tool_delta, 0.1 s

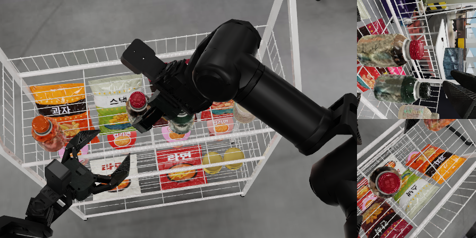R -64 945 391, -35 90 25, 56 0 83, 89. L -144 1037 338, 60 26 76, 79 0 -62, 90. Camera 1112, 0 94 35, 100 0 0

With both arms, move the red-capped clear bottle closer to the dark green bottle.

R503499507501497498500 L498501504498500500499
